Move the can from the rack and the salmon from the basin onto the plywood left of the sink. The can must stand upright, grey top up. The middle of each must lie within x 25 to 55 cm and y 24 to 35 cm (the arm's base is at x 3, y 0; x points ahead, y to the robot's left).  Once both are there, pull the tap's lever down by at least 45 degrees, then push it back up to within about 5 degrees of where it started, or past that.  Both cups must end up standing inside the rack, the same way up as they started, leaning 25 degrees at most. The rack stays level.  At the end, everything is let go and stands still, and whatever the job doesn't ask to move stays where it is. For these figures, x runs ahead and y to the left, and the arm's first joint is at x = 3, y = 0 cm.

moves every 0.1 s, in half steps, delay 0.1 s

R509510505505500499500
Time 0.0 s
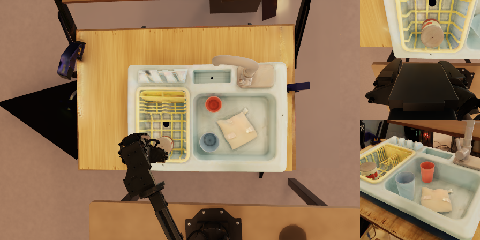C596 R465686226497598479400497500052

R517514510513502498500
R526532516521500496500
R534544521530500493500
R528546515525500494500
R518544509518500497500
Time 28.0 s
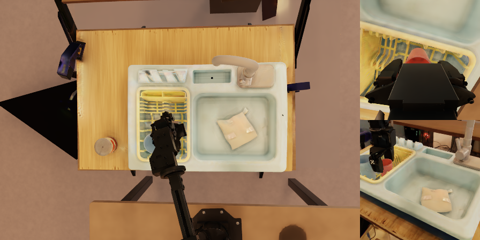C596 R477705239499600499473501596051

R534472502500518500500
R552492499498530499500
R585498507500550500495
R606498515504564500495
R608512515503564499500
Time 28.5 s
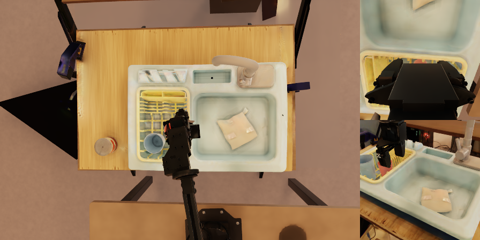C596 R491701240499600500504500600047

R600526512498558499500
R571548506497542501500
R547568503497526501500
R524560496495514501500
R512540496497506501500
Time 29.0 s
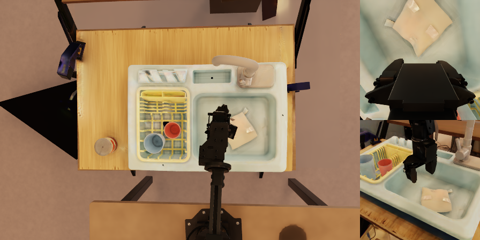C596 R506712242499600501534500594047

R507518497
R505508496
R505504499
R505502499
R505502499
R505502499
R505502499
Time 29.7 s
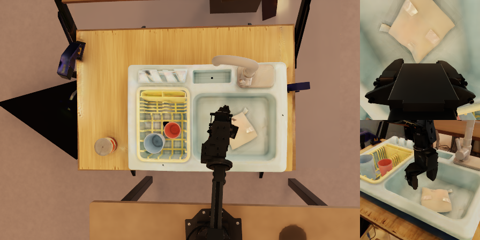C596 R506714242499600501535499594047

hold
hold
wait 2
R497510501498496499500
R495518501498492499500
R496526500499492497500
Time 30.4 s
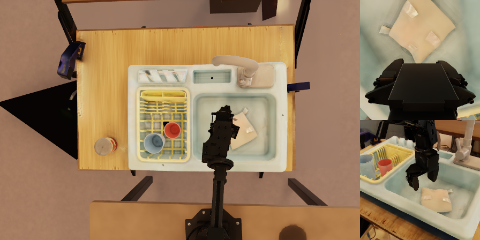C596 R506716242499600501535500594047

R496530500
R496526500497498501500
R496520500
R496512500500498500495
R496508500502498501495
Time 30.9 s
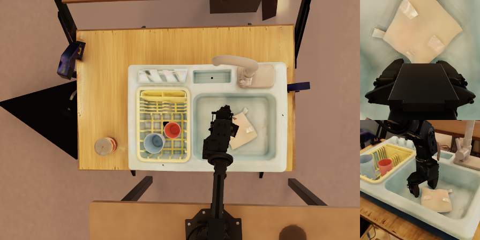C596 R506722242499600500535501594045

R497504501500496500490
R497500501500496500490
R496500500500498500490
R497502501500498500490
R496502500500496500490
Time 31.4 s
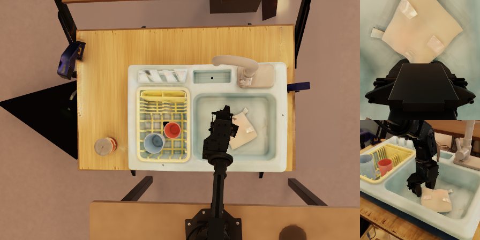C596 R506722242499600500535500593028

R498500499500498500490
R498500499500498500490
R497500501500498500490
R500500500500498500491
R498502499500498500495
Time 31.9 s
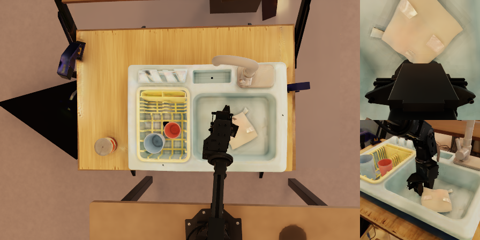C596 R506722242499600500535500594019

R499482502500500500495
R499462506503500499495
R488432504504490498505
R477408503504480498500
R446394504505458499500
